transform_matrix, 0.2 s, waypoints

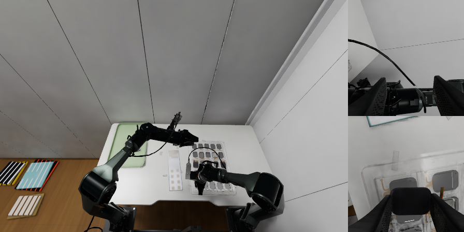R 184 -101 70, 9 7 -99, 99 -13 8, 42. L 263 -46 406, -3 -96 -27, -20 -26 94, 47. Camera -78 52 977, 65 0 -76, 1 -100 1
right matrix: 0.119 0.988 0.094 0.184 0.989 -0.126 0.075 -0.101 0.086 0.084 -0.993 0.070; gripper: 0.042
left matrix: 0.980 -0.196 -0.028 0.263 -0.080 -0.262 -0.962 -0.046 0.182 0.945 -0.272 0.406; gripper: 0.047

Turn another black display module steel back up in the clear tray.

right matrix: 0.181 0.964 0.196 0.202 0.964 -0.214 0.158 -0.094 0.194 0.161 -0.968 0.100; gripper: 0.031
left matrix: 0.991 -0.081 -0.103 0.217 -0.120 -0.248 -0.961 -0.037 0.052 0.965 -0.255 0.416; gripper: 0.046
